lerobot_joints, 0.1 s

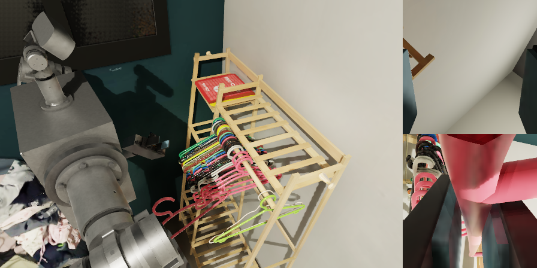R joints 98 -64 -49 59 -104 -112 -141, 68 -211 118, 73 65 20, -30 4 95, 8. L joints -60 -104 123 -89 49 -58 -85, 265 61 313, 46 -67 58, -69 14 71, 41. Camera 20 -580 955, 41 62 -67, 83 -55 0
{"right_j1.pos": 97.7, "right_j2.pos": -63.7, "right_j3.pos": -48.5, "right_j4.pos": 58.6, "right_j5.pos": -103.7, "right_j6.pos": -112.0, "right_j7.pos": -141.1, "right_grip.pos": 9, "left_j1.pos": -60.2, "left_j2.pos": -103.6, "left_j3.pos": 122.6, "left_j4.pos": -89.0, "left_j5.pos": 48.7, "left_j6.pos": -58.1, "left_j7.pos": -85.4, "left_grip.pos": 50}

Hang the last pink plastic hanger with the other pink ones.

{"right_j1.pos": 97.7, "right_j2.pos": -63.6, "right_j3.pos": -48.5, "right_j4.pos": 58.6, "right_j5.pos": -103.7, "right_j6.pos": -112.0, "right_j7.pos": -141.1, "right_grip.pos": 0, "left_j1.pos": -60.2, "left_j2.pos": -103.6, "left_j3.pos": 122.6, "left_j4.pos": -89.0, "left_j5.pos": 48.7, "left_j6.pos": -58.1, "left_j7.pos": -85.4, "left_grip.pos": 51}
